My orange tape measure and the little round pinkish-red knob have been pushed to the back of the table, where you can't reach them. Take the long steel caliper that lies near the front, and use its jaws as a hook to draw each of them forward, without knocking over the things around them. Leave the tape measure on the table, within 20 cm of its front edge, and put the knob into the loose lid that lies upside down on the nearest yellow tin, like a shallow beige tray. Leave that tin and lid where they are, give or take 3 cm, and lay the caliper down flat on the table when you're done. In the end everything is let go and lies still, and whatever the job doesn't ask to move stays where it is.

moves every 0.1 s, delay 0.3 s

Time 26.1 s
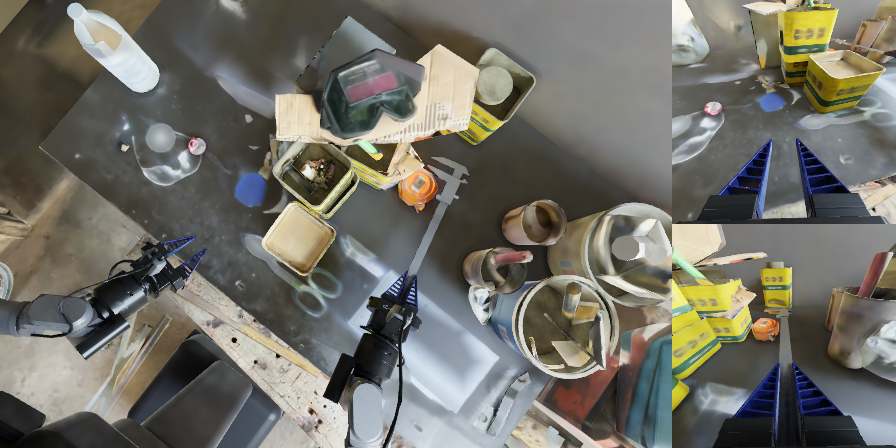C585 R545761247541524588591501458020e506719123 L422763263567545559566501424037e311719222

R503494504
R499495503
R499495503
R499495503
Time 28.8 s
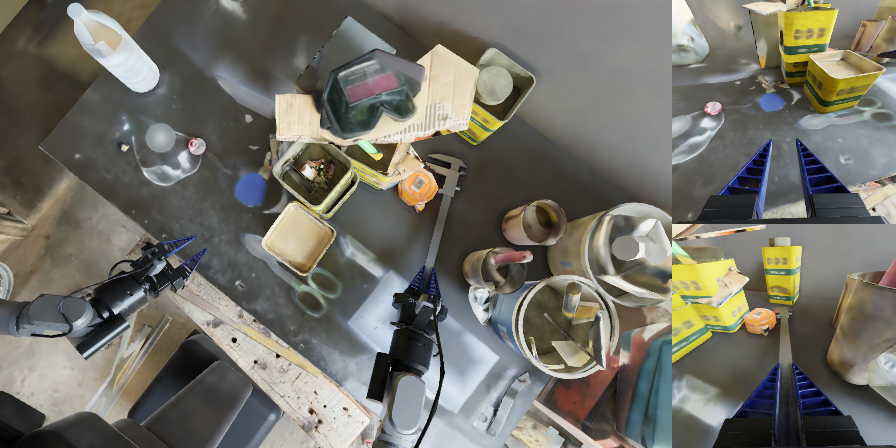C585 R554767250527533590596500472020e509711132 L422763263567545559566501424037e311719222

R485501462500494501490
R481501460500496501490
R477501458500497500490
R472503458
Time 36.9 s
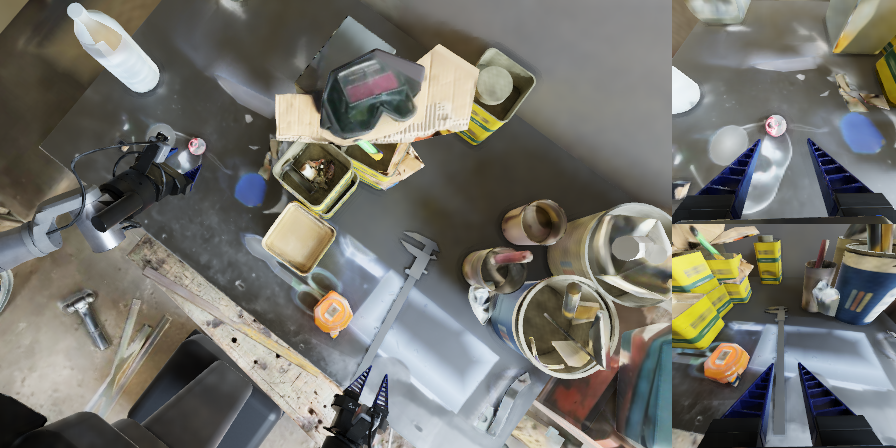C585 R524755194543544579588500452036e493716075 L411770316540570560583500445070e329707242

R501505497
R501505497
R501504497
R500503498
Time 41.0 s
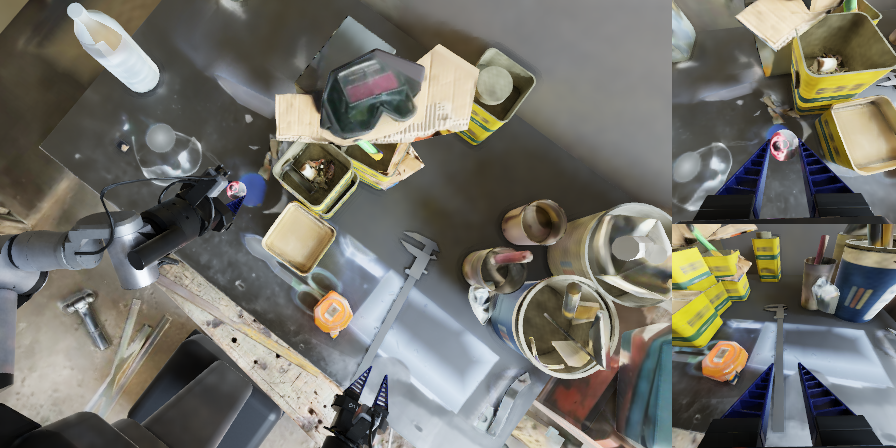C585 R524756194543545578587500451036e493715075 L450746289550572548569501427041e353705249

L541500469500508500490e536510491
L528500479499505499490
L518498487500503500490
L508499494
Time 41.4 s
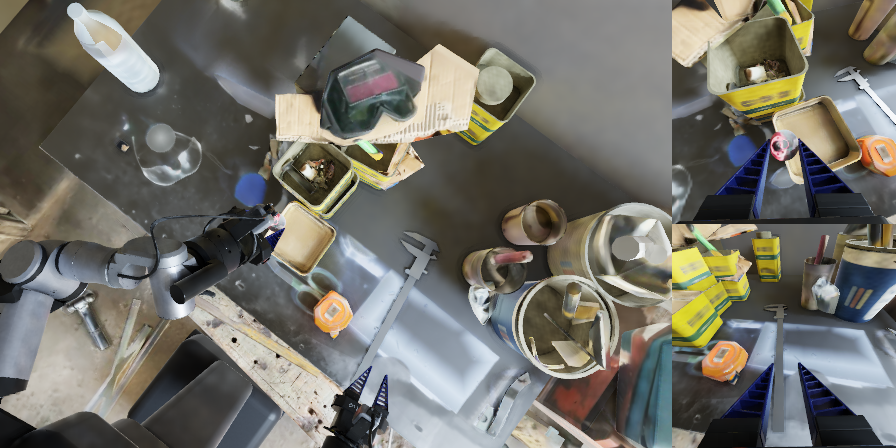C585 R524756194543545578587500451036e493715075 L470747273556572540558501418041e369709247

L504499497
hold
hold
hold
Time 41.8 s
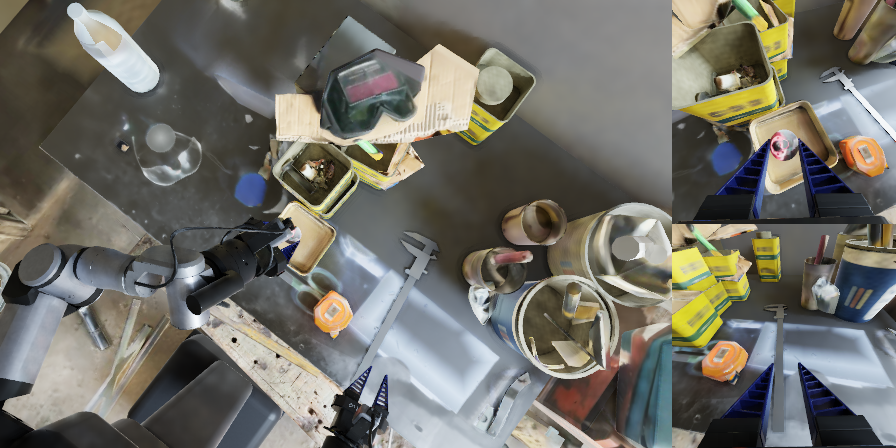C585 R524756194543545578587500451036e493715075 L477746268557573538555501416041e376710245

L504510498
L507520497
L505526496
L503524498
L502520499
L500517499
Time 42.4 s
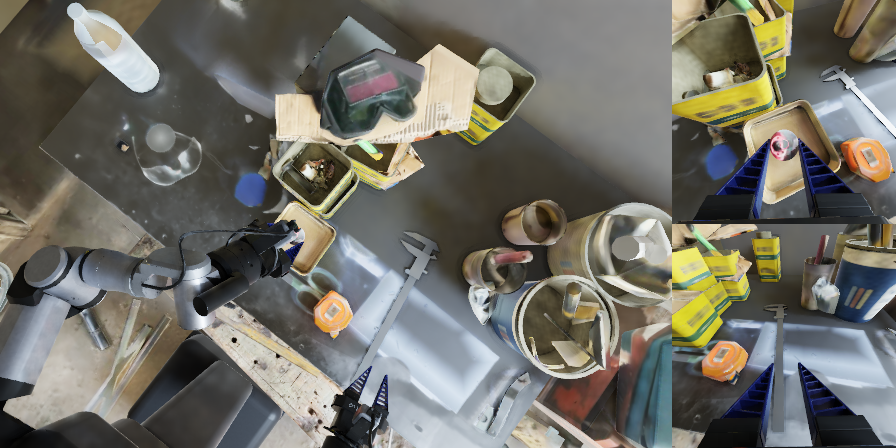C585 R524756194543545578587500451036e493715075 L479751267558572538554501416041e377712244

L499509500
L499504499
hold
hold
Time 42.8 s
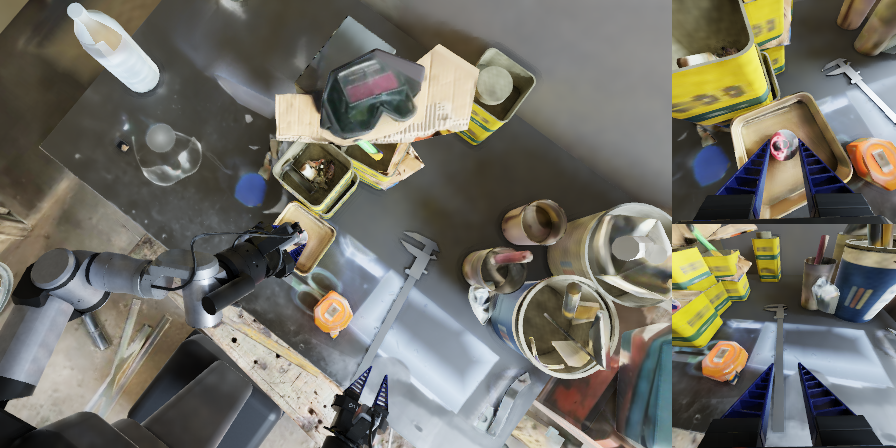C585 R524756194543545578587500451036e493715075 L480758267558572538554501416041e377715243

L500501500500500499518
L500501500500500499518
L500501500500500500515
L500500500
hold
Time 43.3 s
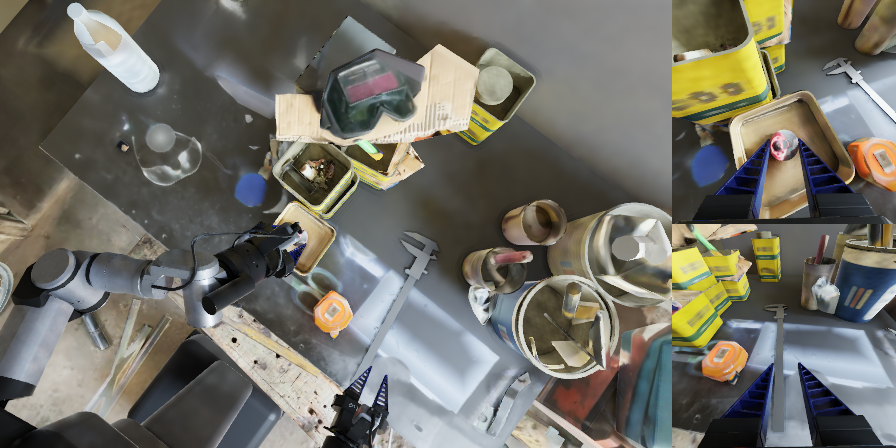C585 R524756194543545578587500451036e493715075 L480759267558572538555501416049e377715243

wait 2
L497489498
L495479497
L487464494
L478457490
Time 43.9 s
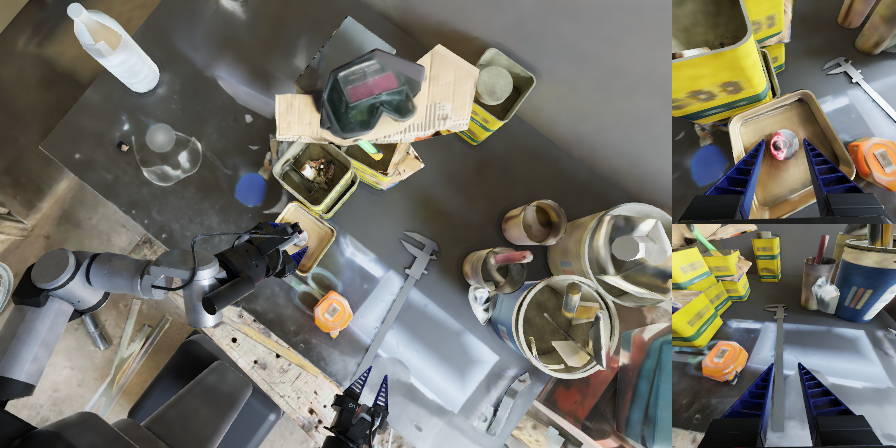C585 R524756194543545578587500451036e493715075 L480759267558572538555501416057e376716243

L475460488
L474467488
L479479491
L486486494
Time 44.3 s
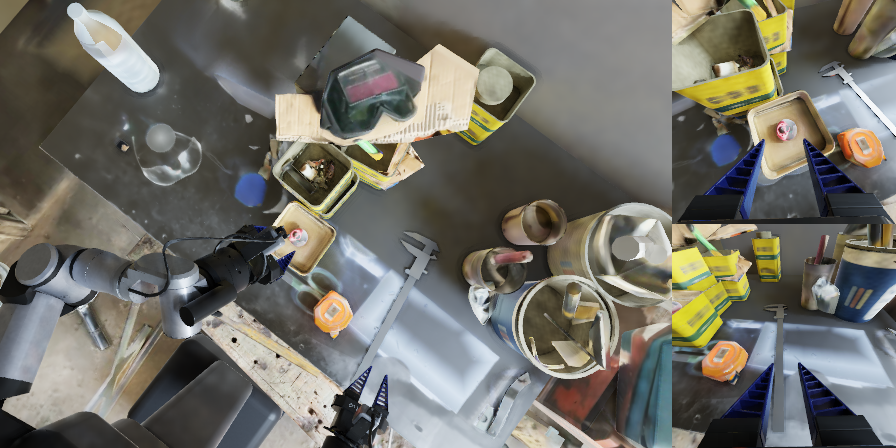C585 R524756194543545578587500451036e493715075 L472746264557573538555501417057e372710246

L493494497
L498497500
hold
hold
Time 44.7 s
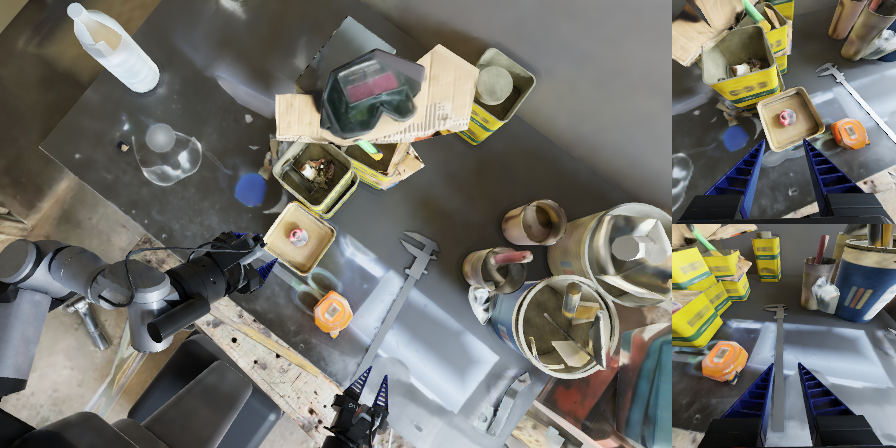C585 R524756194543545578587500451036e493715075 L465738260557572538555501416057e368707248

hold
hold
hold
hold
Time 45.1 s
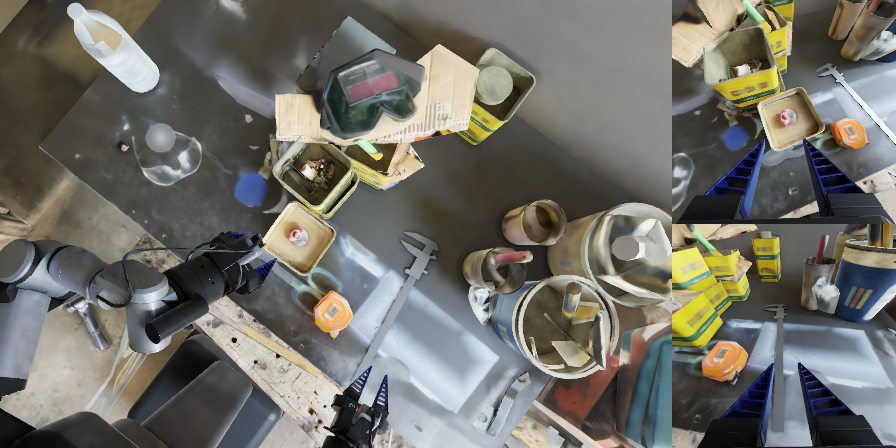C585 R524756194543545578587500451036e493715075 L465737260558572538555501416057e367707248

hold
hold
hold
hold
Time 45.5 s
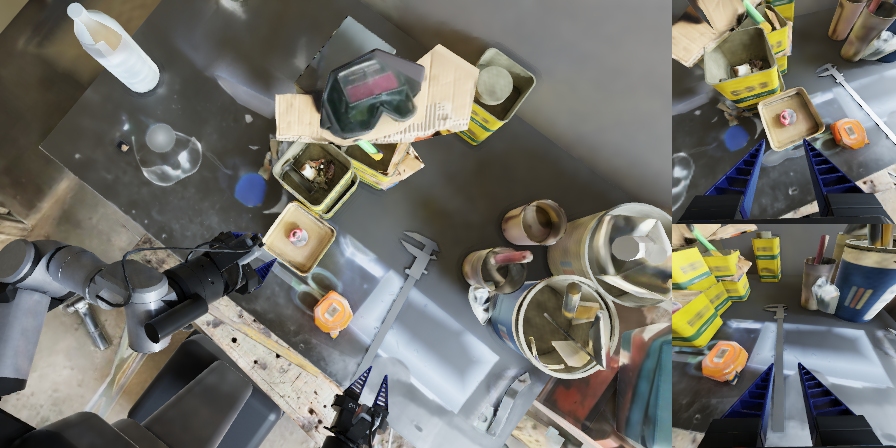C585 R524756194543545578587500451036e493715075 L465737260558572538555501416057e367707248

hold
hold
hold
hold
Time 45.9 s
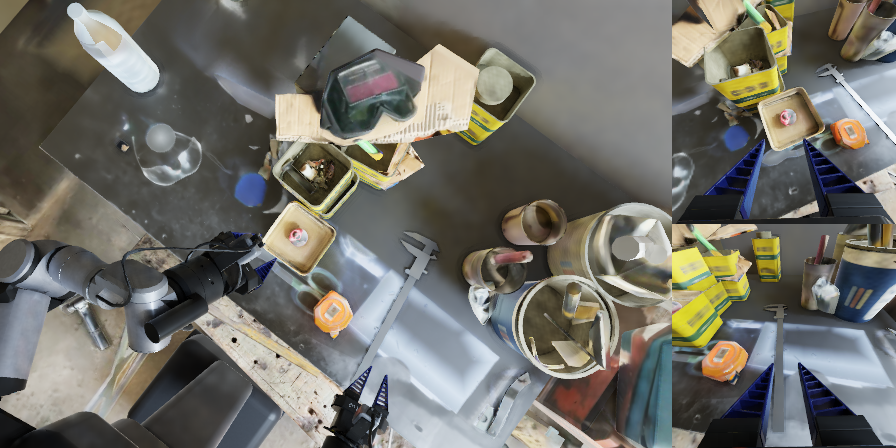C585 R524756194543545578587500451036e493715075 L465737260558572538555501416057e367707248

done
